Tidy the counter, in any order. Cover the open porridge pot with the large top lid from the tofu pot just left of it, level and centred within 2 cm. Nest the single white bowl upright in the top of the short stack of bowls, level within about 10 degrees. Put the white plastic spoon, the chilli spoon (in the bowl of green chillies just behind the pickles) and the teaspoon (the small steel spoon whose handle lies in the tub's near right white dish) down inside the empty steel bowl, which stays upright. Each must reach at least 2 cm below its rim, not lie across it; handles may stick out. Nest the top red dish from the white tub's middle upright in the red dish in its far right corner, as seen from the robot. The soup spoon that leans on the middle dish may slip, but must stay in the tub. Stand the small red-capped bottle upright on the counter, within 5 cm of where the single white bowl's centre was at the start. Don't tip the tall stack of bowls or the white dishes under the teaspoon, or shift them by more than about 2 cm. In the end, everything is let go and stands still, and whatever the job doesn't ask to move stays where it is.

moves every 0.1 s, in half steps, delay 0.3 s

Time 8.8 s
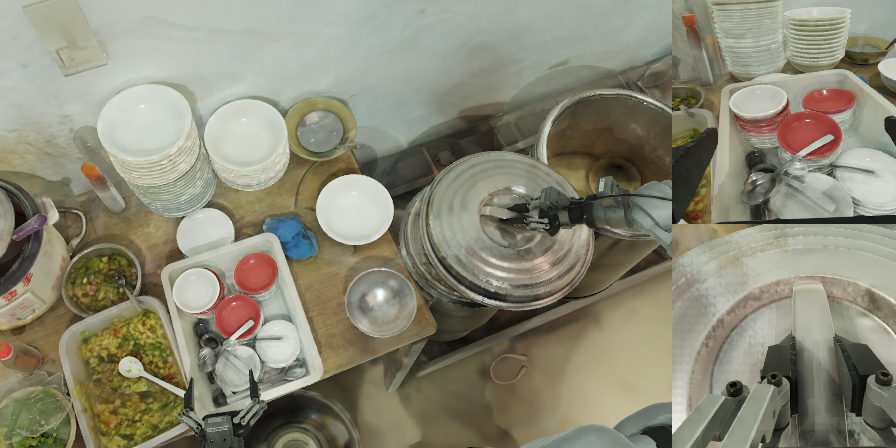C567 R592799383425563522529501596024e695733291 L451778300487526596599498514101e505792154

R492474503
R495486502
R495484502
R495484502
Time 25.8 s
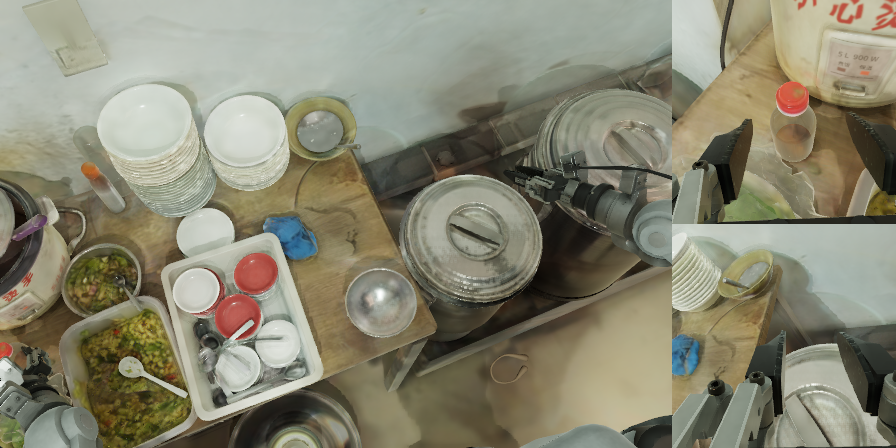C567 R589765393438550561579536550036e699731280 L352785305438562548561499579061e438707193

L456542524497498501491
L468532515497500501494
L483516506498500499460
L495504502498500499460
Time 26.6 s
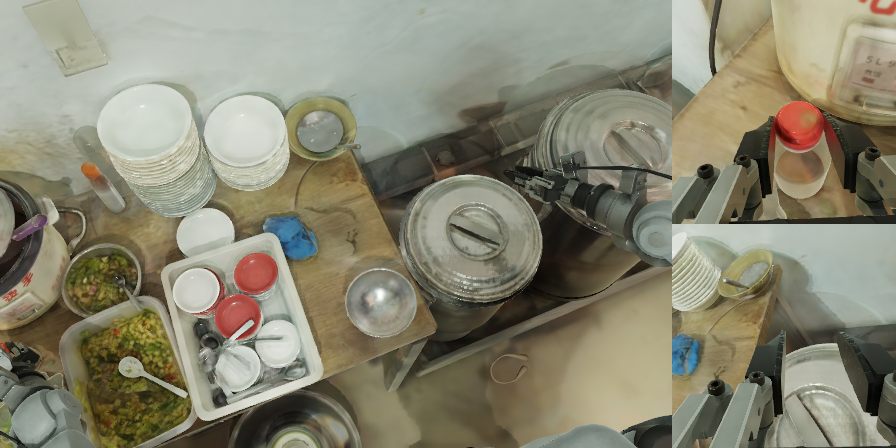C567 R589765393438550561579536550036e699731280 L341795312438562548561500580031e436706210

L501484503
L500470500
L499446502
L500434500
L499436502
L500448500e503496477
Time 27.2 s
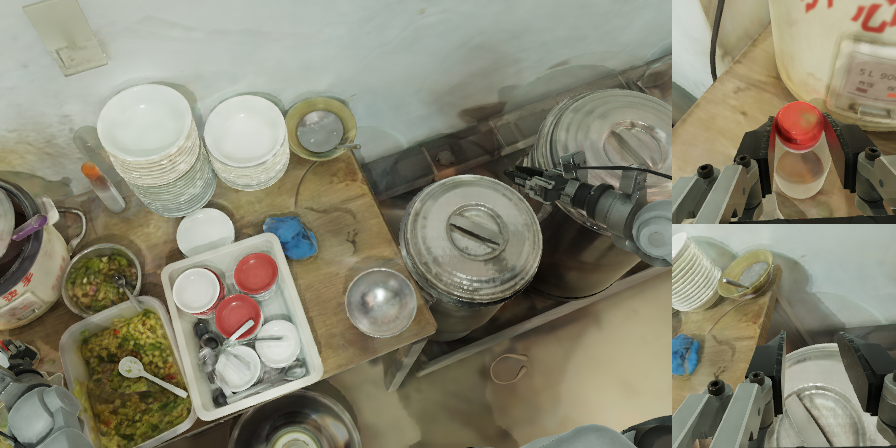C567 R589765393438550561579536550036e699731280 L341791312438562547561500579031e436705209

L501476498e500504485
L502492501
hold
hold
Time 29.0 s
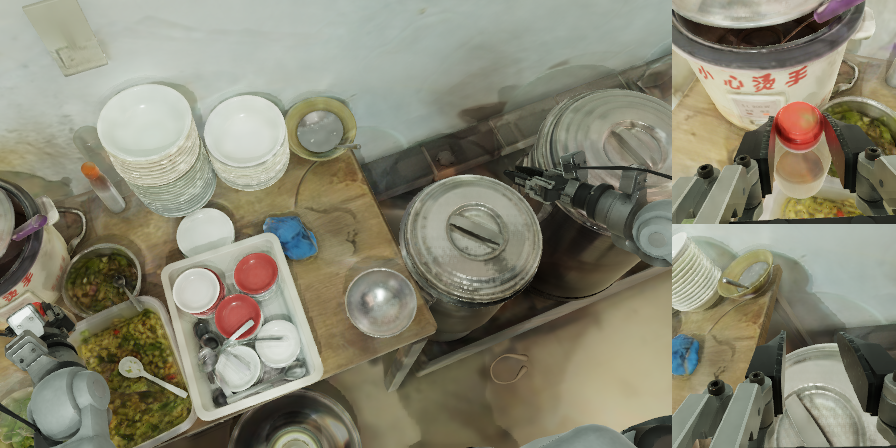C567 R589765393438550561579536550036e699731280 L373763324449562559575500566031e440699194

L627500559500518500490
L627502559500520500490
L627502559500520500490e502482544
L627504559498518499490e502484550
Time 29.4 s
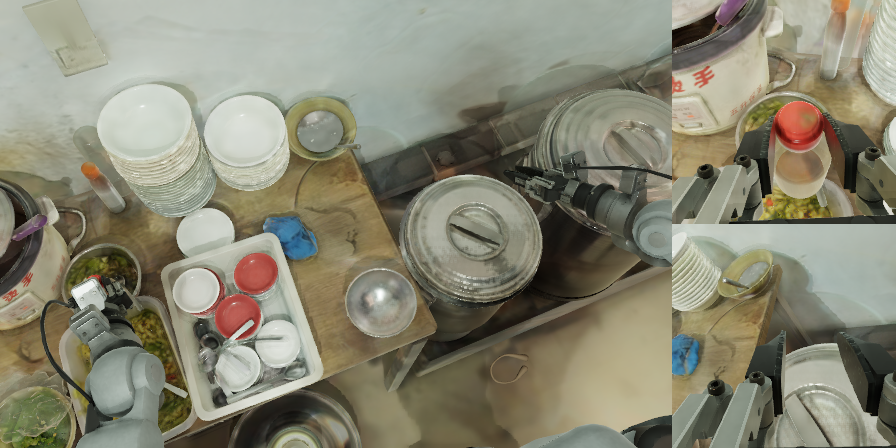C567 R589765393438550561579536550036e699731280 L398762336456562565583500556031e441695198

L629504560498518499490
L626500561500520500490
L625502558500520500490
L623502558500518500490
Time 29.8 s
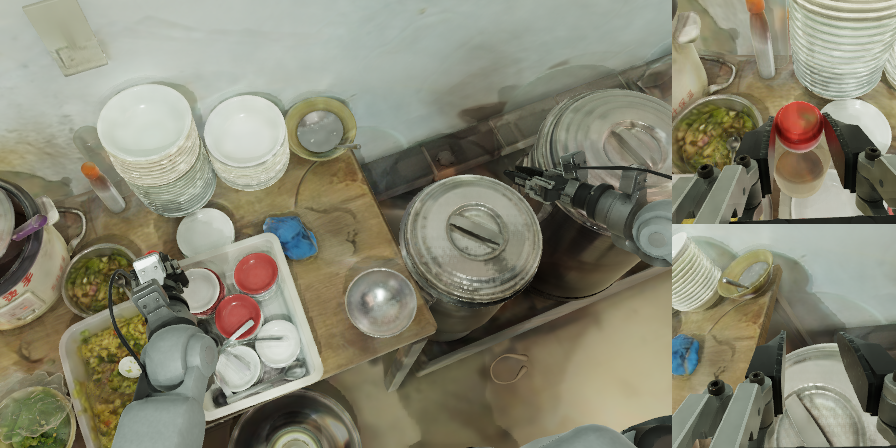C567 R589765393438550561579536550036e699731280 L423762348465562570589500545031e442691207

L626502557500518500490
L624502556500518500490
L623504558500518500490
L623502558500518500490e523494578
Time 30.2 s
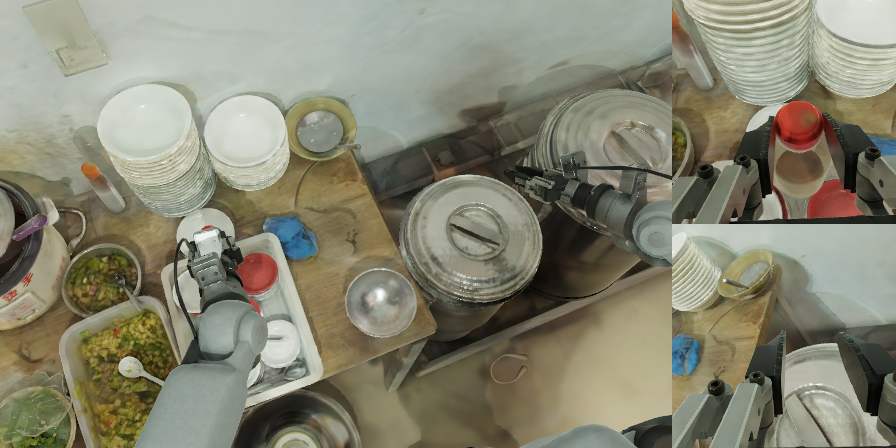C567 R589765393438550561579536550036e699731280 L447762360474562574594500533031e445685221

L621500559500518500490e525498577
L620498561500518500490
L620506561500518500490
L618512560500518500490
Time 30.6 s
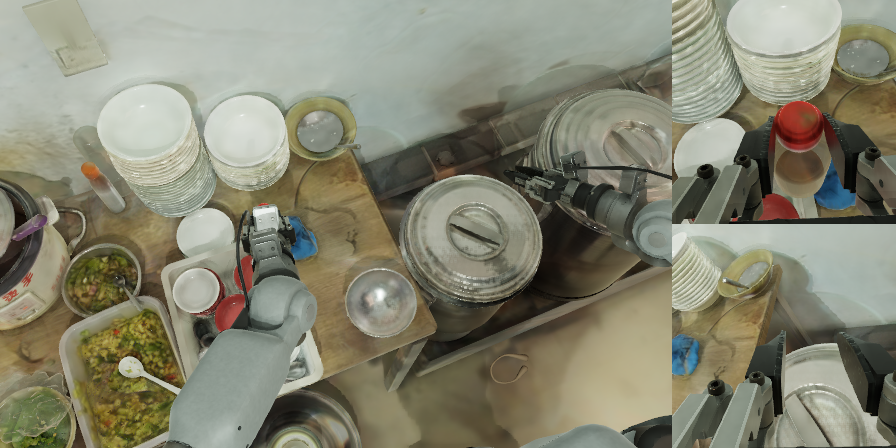C567 R589765393438550561579536550036e699731280 L472762371484562577598500521031e450682236

L605546555500514500490
L591572553501510498490
L561606537498506499490e521562584
L536618527e512574572
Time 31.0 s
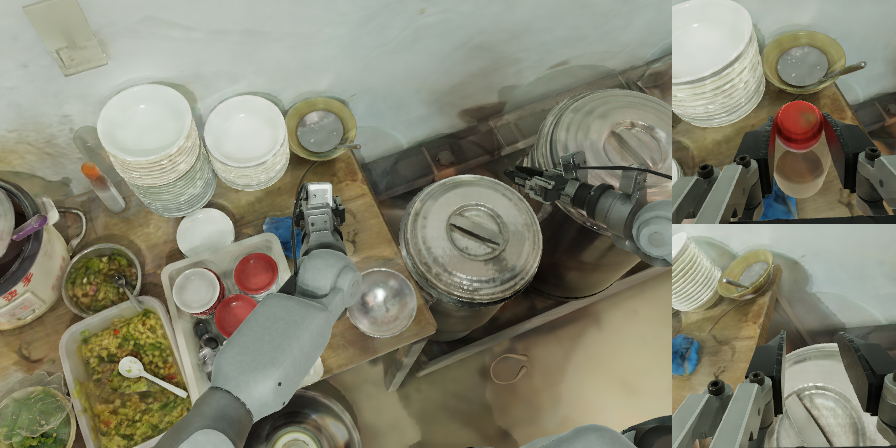C567 R589765393438550561579536550036e699731280 L496765383493562579600501508031e457683252

L519608516
L513590510
L503556508
L499538502
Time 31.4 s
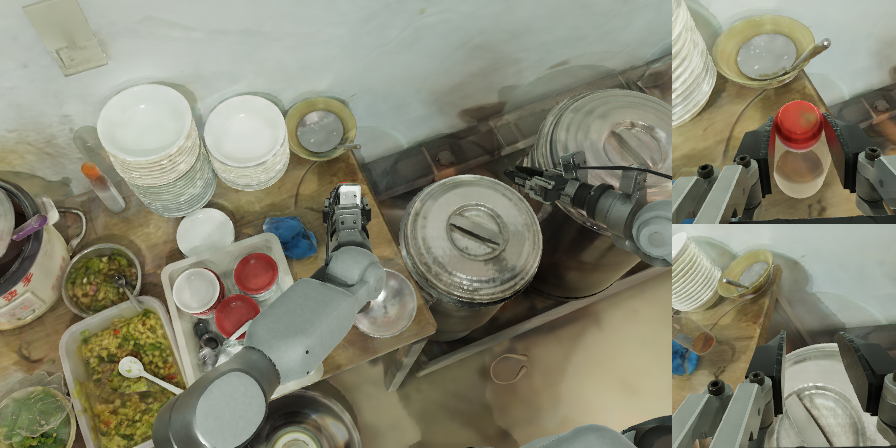C567 R589765393438550561579536550036e699731280 L508784390496561579600500504031e462692268

L497516501e492520503
L497506501e492516499
hold
hold
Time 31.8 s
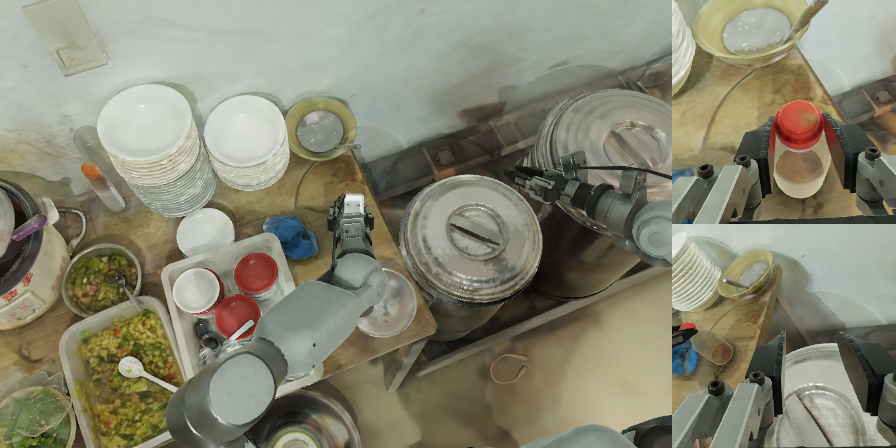C567 R589765393438550561579536550036e699731280 L510794391496562579600500504031e464699273

L497500503
L497500503
hold
hold
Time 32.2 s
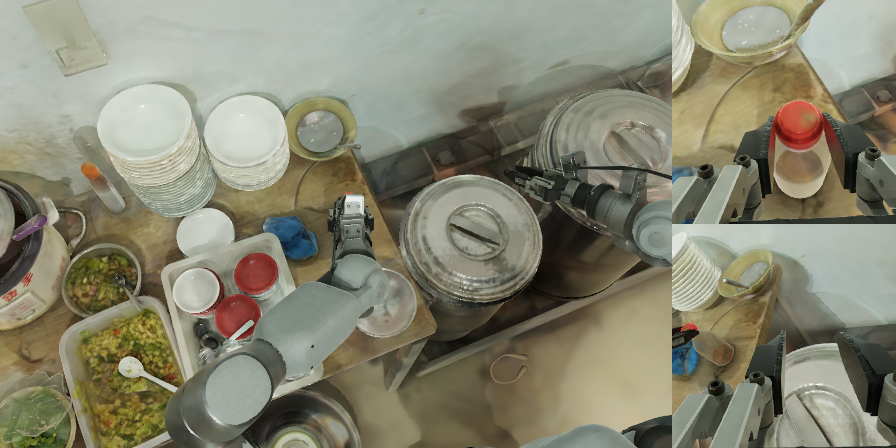C567 R589765393438550561579536550036e699731280 L510795391496562578600500504031e463700273

hold
L500500500500500500526
L500498500500500500526
L500500500500500500521
L498500499500500500506
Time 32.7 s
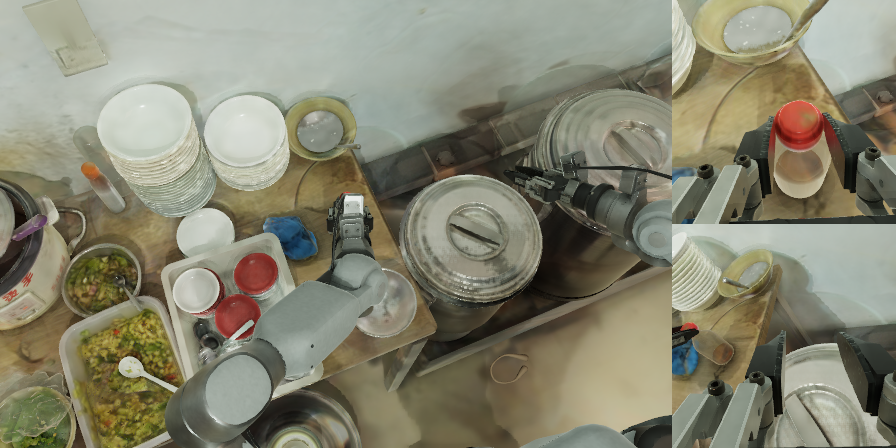C567 R589765393438550561579536550036e699731280 L509795392496562579600500505032e463700273

L500482485
L501466470
L505446455
L507436445e471466448
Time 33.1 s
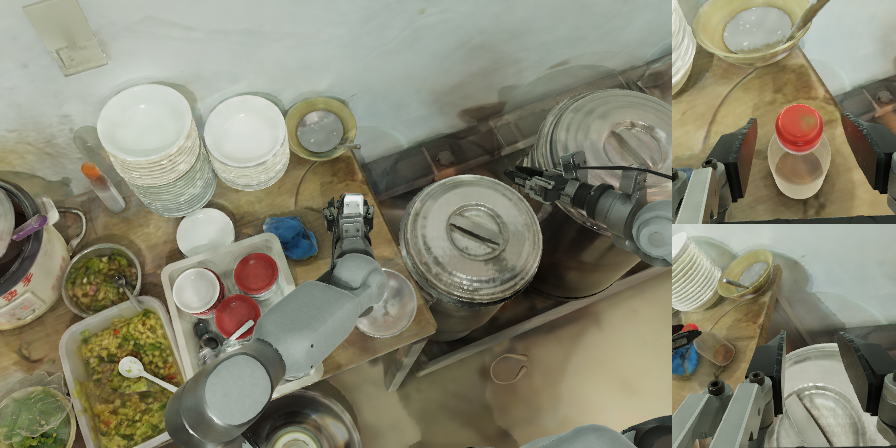C567 R589765393438550561579536550036e699731280 L509794391496562579600500505055e462700272

L473450427496498499508e455474428
L442472412493494497508
L415496406490490498514
L407506403488490497510
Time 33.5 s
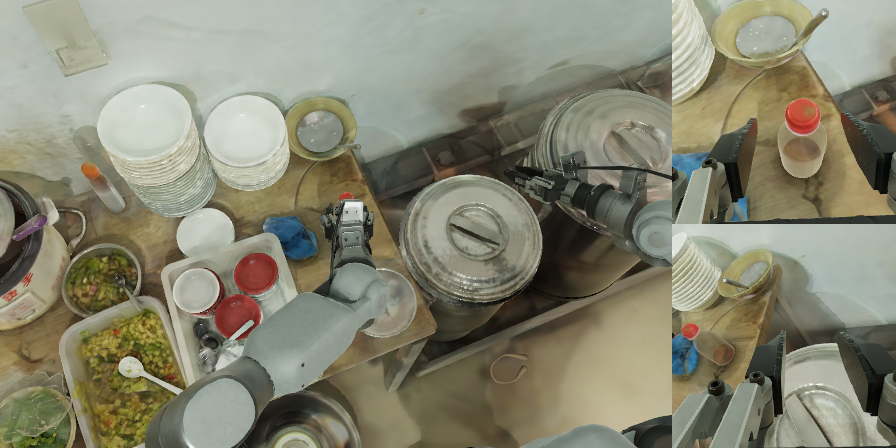C567 R589765393438550561579536550036e699731280 L508784382495562578600500506056e457694263

L401512403488488497514
L403510403488488497510
L405510404488490497515
L402508405490490498510e463532376
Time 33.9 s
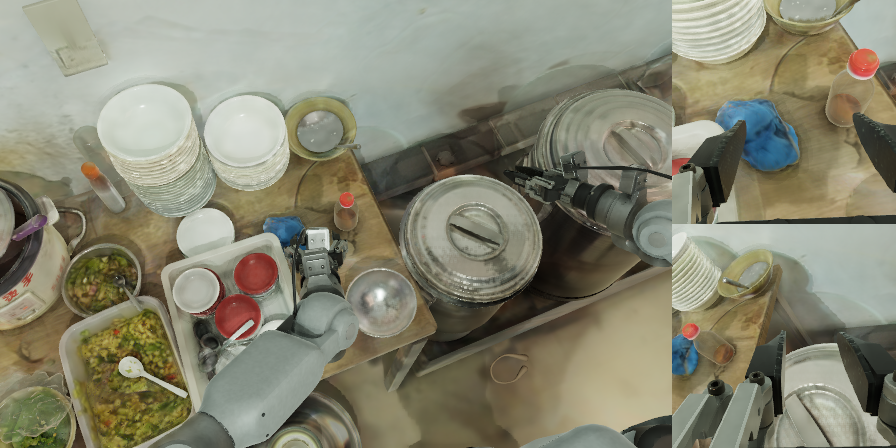C567 R589765393438550561579536550036e699731280 L490783364491567573599499513070e447692243

L402510405490488498515e470542374
L404510406489488496510
L417526422491490496512
L431544436494492498507
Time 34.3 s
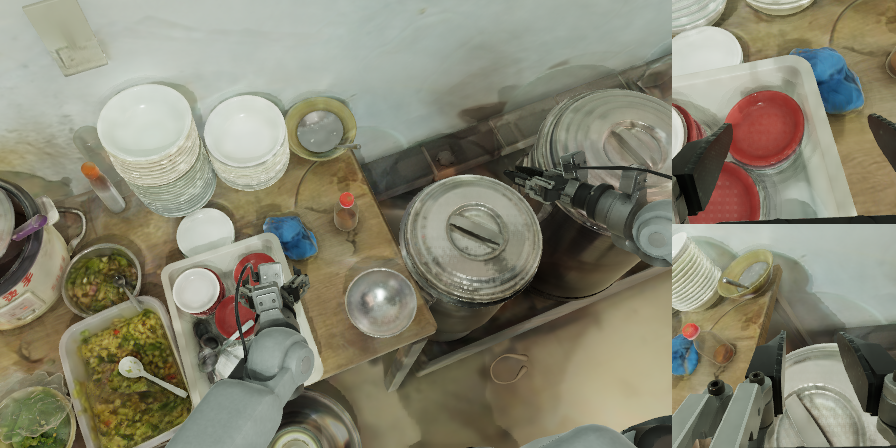C567 R589765393438550561579536550036e699731280 L469785345486573567598500521087e439696220

L468554461496496499500
L495550485
L508530497
L506516496
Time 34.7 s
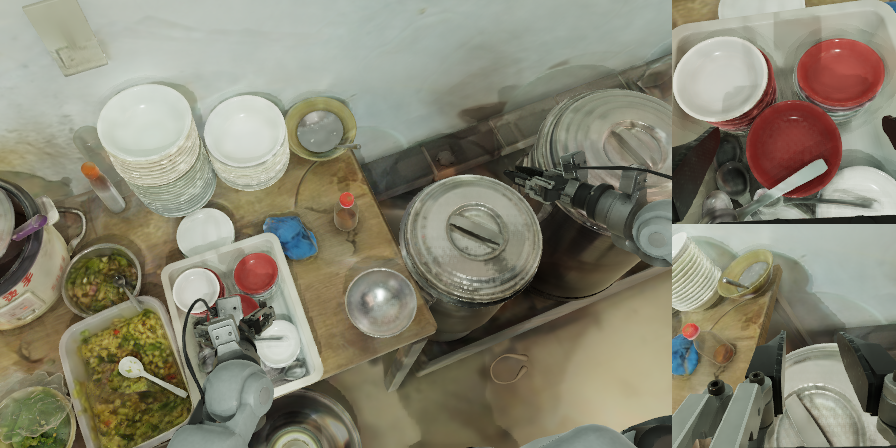C567 R589765393438550561579536550036e699731280 L453790331483577562596500527099e437705202

L504502500
L504502500
hold
hold
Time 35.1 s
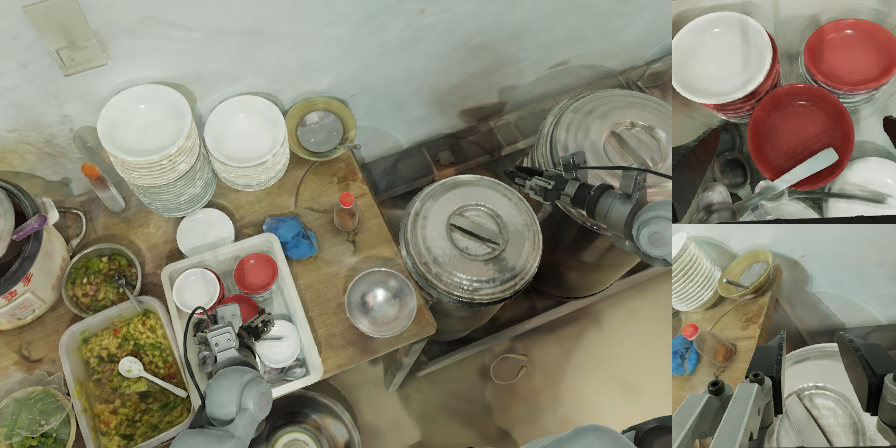C567 R589765393438550561579536550036e699731280 L452795329483577561596499527099e436706202

hold
L502522505
L499542508
L496558505
L494560504
L495546502
L496532500
L495514502498500499478
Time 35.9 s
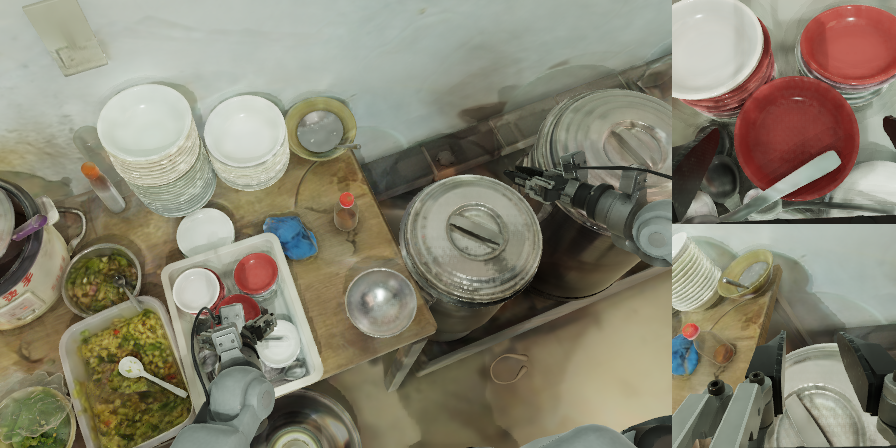C567 R589765393438550561579536550036e699731280 L453801331483577562596499527099e436706206

L496506500498500499478
L496500500500498500484
L497500501500498500488
L497500501500500500488
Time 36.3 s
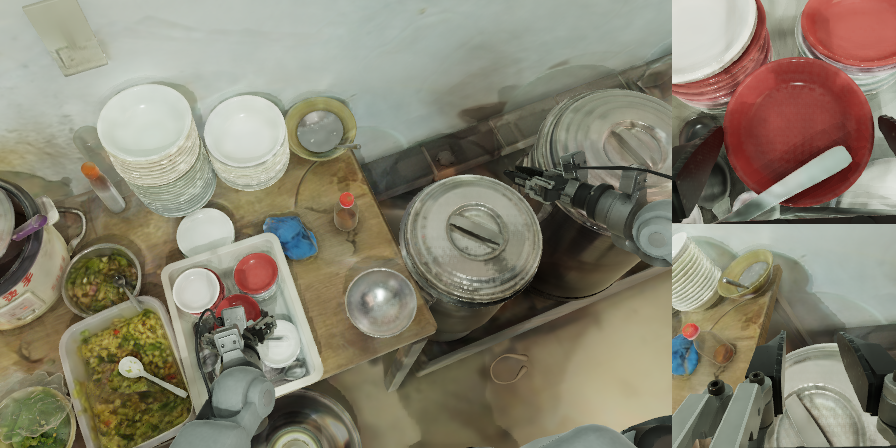C567 R589765393438550561579536550036e699731280 L453808332484578561596499527093e435707210

L498500499500500500488
L499486502
L500470506
L505460519
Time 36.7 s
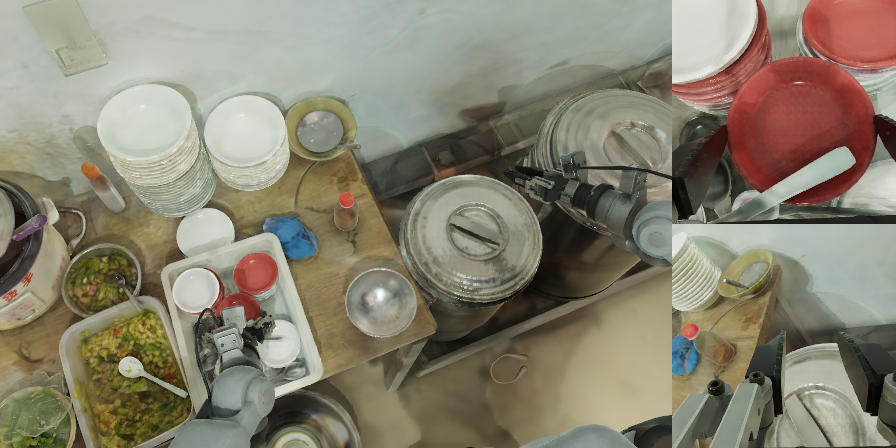C567 R589765393438550561579536550036e699731280 L453808332484578561596499527091e435707210

L510460528
L510468534
L509474538
L504486523
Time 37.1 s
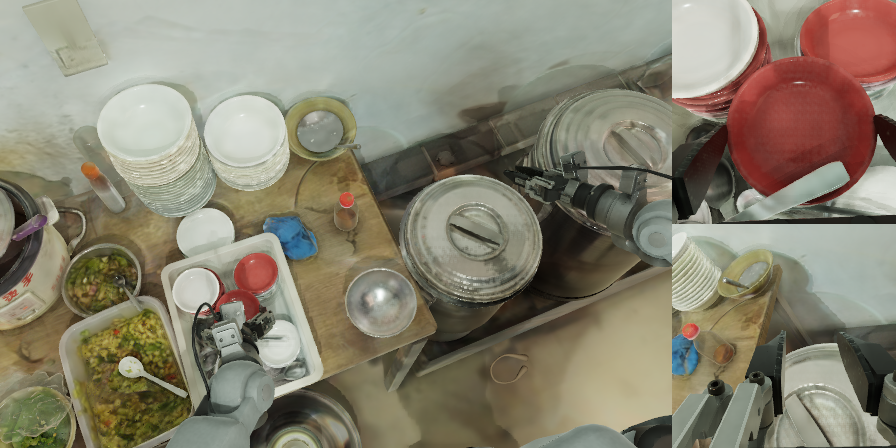C567 R589765393438550561579536550036e699731280 L453804333484578560596499527091e436705211

L499494508
hold
hold
L503500514498508499490
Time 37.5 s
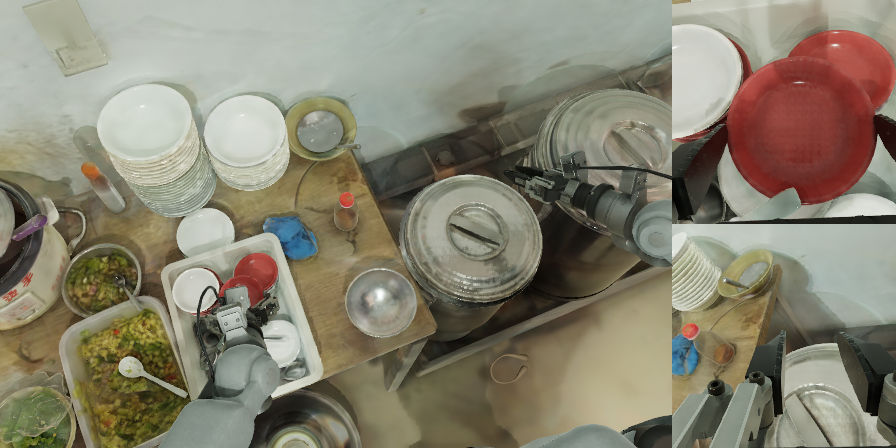C567 R589765393438550561579536550036e699731280 L455800338484578561596499527091e437703215

L507500524494516498490
L507496537494522498490
L506496543494526498490
L506498543493528497490
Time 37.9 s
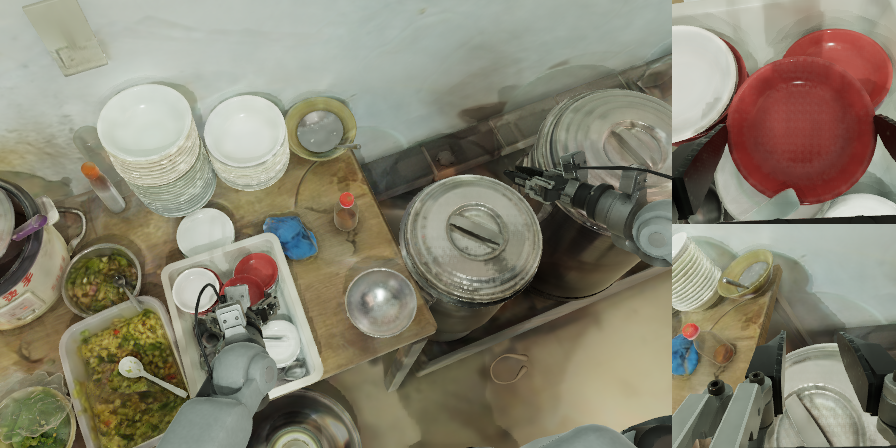C567 R589765393438550561579536550036e699731280 L456800340487579560597498523091e437702217

L506496543493528497490
L504498545494524498490
L505502543494524498490e521472560
L502514529494518498490e522474554
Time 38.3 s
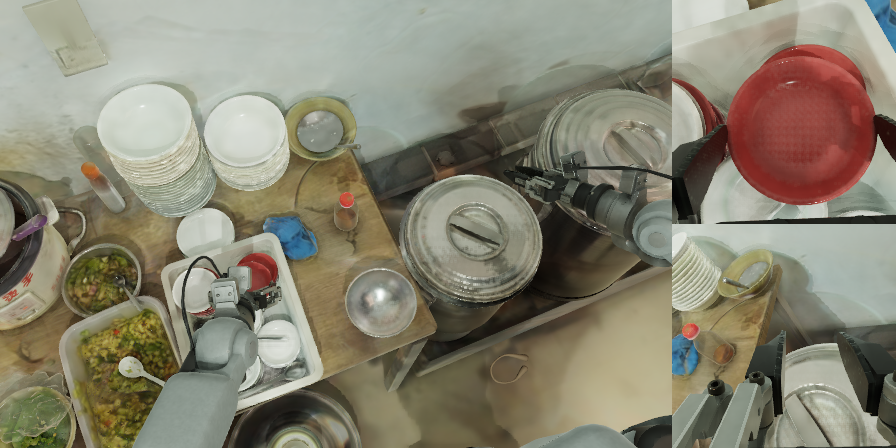C567 R589765393438550561579536550036e699731280 L459801347502582557600496503091e438699224

L491522518497508501490
L493528508
L500530500
L500516500e507494514
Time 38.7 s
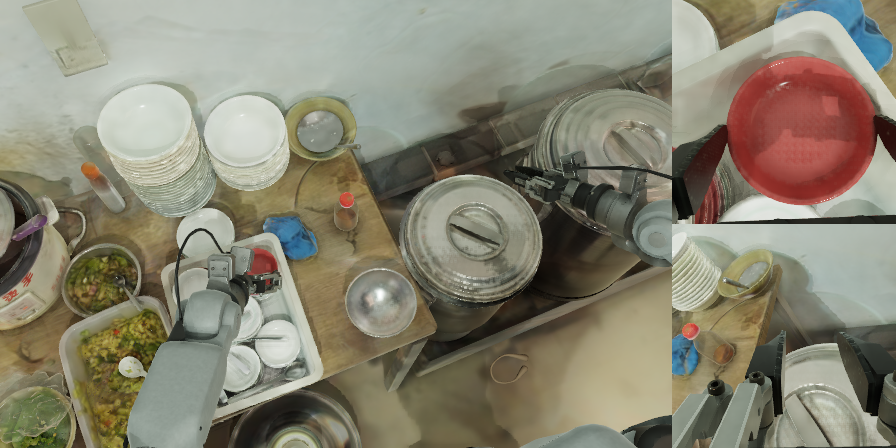C567 R589765393438550561579536550036e699731280 L461802354512584553599494488091e442696233

L500506500e507490509
hold
hold
hold
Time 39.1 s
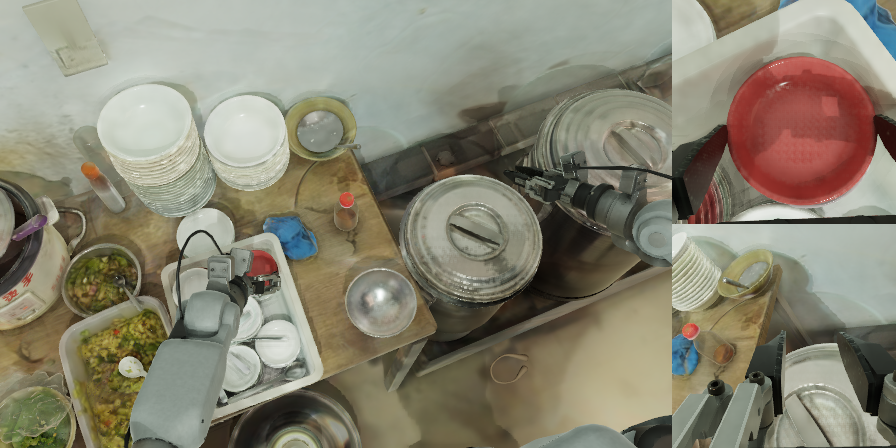C567 R589765393438550561579536550036e699731280 L461806355512584553599494487091e442696236

L500500500500500500514
L500500500500500500511
L500500500500500500508
Le505492504
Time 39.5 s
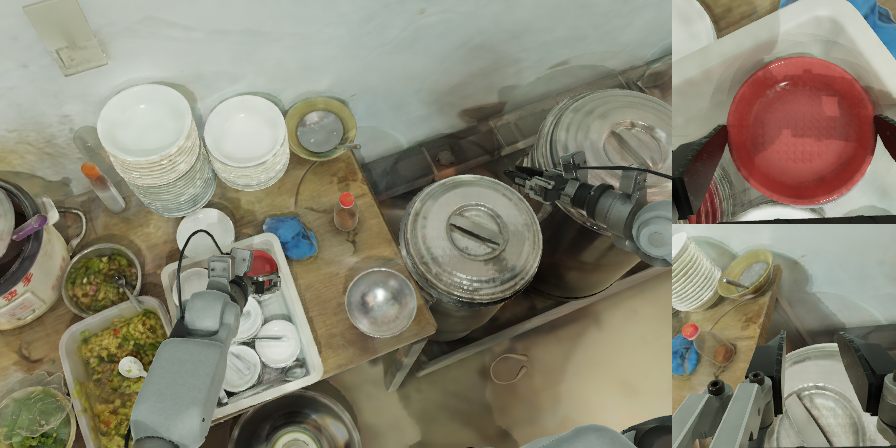C567 R589765393438550561579536550036e699731280 L461806355512584553599494487091e442696237

L501478498e507480498
L499460497
L497434497
L495422491
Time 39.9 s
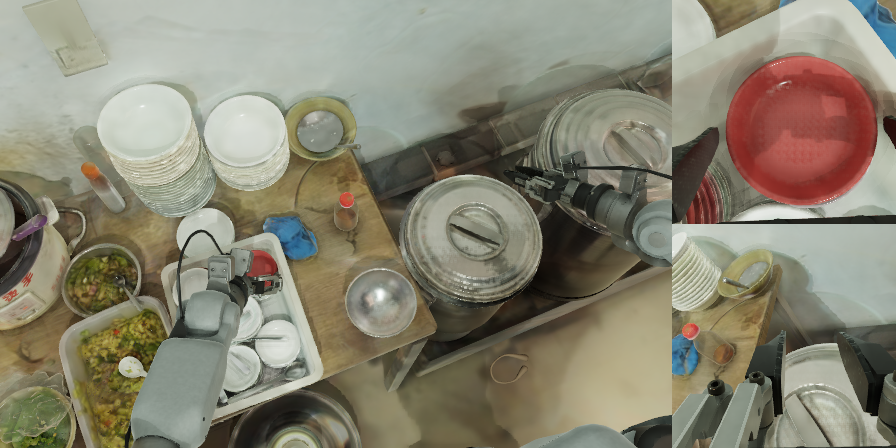C567 R589765393438550561579536550036e699731280 L461806355512584553599494487100e443695236

L457428485500482500487e516454465
L422444475497466501487e518454466
L389470465494458504473
L381482464495454502480
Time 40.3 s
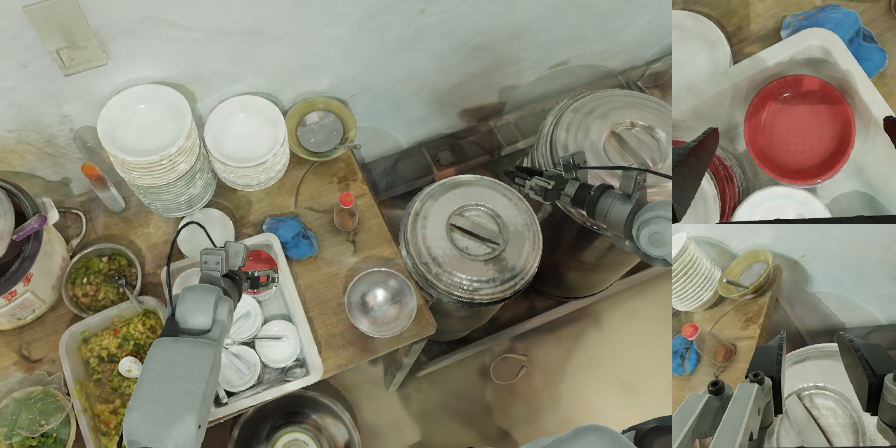C567 R589765393438550561579536550036e699731280 L459793353511584553599494490098e444689231

L371488462495450502469
L370486464494450504479e516474498
L372486464494450504470e520472510
L368486463494450504479
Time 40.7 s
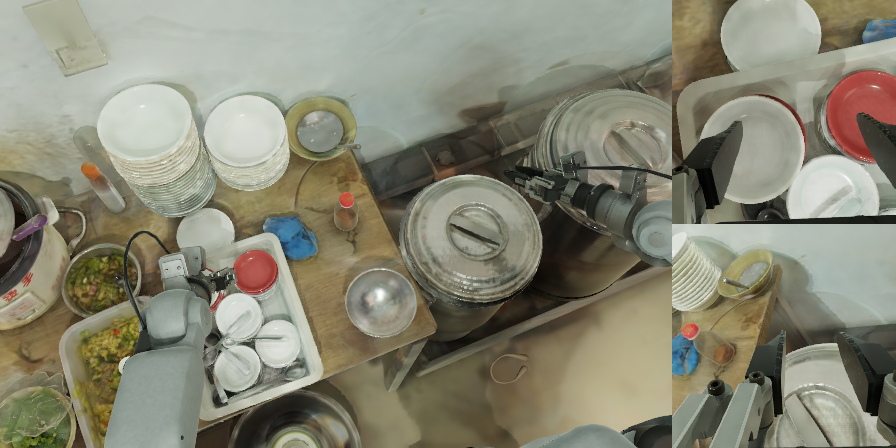C567 R589765393438550561579536550036e699731280 L437787347494586550598495521070e446684226

L380494465495454502474
L393500471496460505483
L436518483497476503489
L471530493497490501500
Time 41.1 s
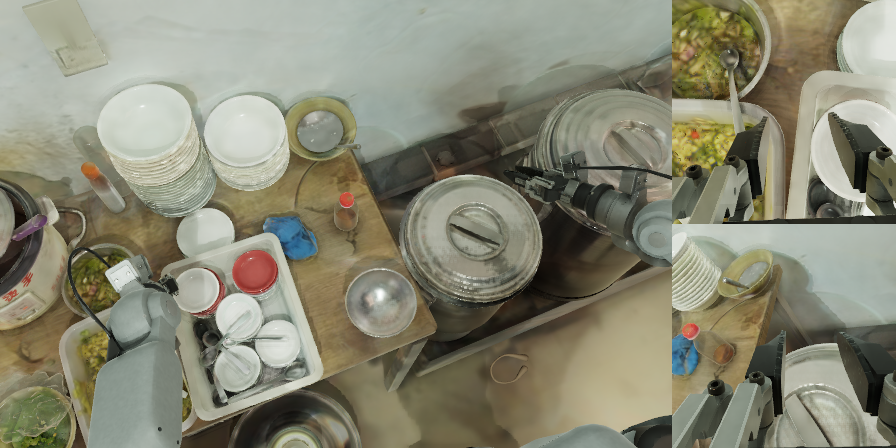C567 R589765393438550561579536550036e699731280 L413785339477588541584498554036e448681226

L493524497e487520499
L497508497e490514494
hold
hold
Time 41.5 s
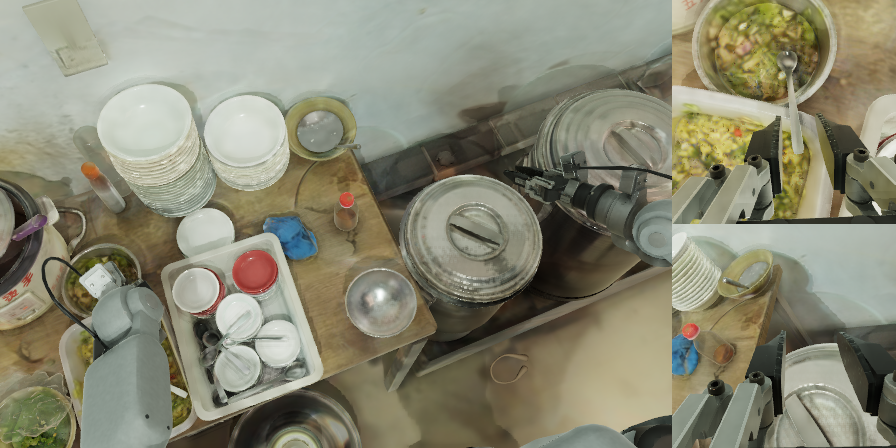C567 R589765393438550561579536550036e699731280 L402788336470589535576500565022e448682229

hold
L499520502
L499542504502498501500
L502566501500496500500
L504574500
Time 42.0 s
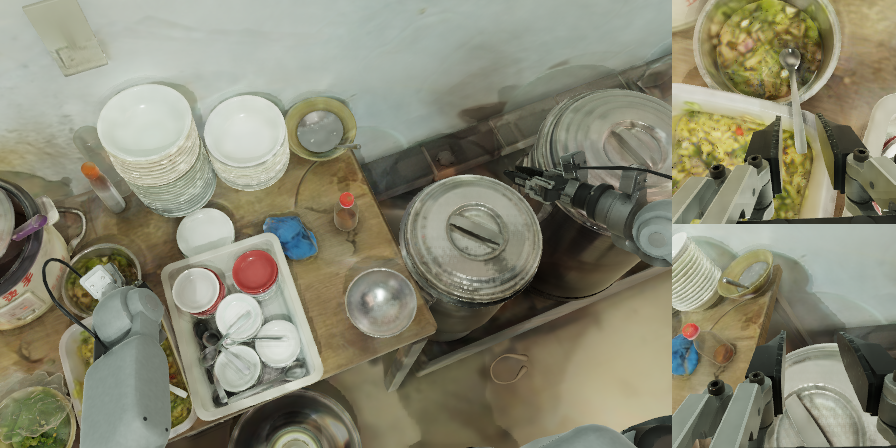C567 R589765393438550561579536550036e699731280 L401789336469589535575500566022e447684229

L507560498e478544506
L503542499e478542496
L501520503
L501506503
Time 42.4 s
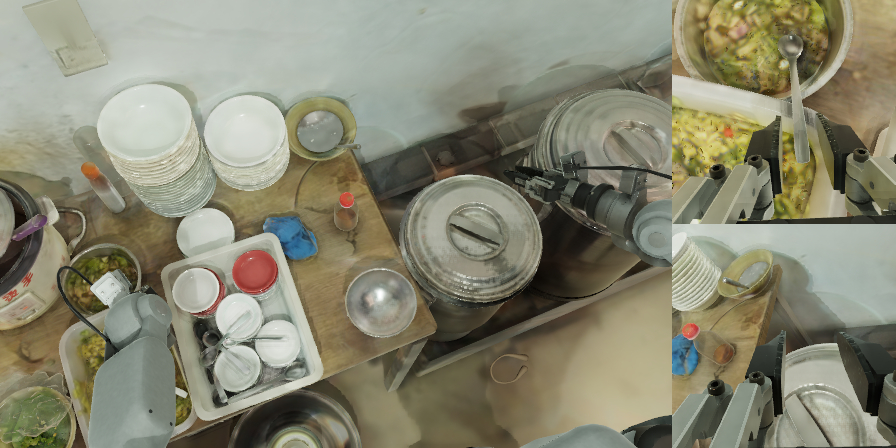C567 R589765393438550561579536550036e699731280 L401800336468588534574500567022e445688232

L501504498498498499478
L501506496498498499478
L499504497500500500487e492514493
L499504497500500500491e491514490
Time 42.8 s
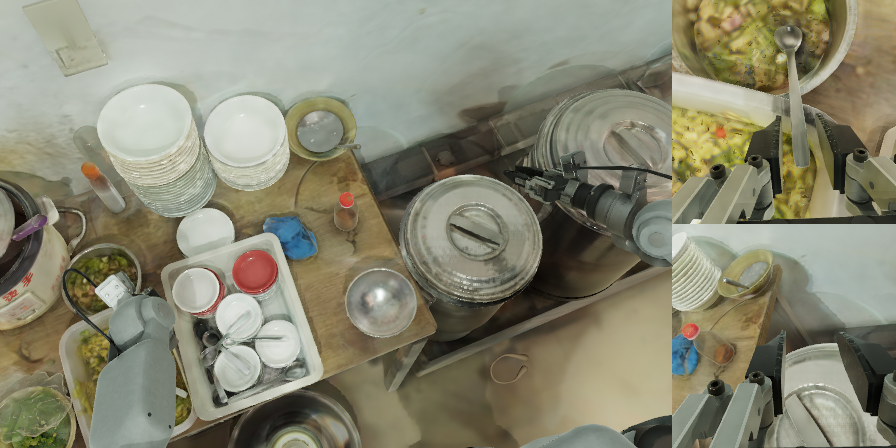C567 R589765393438550561579536550036e699731280 L401803337468588535574500567018e442693232

L503490499501498498491
L503476499500500500491
L500452500
L497436501
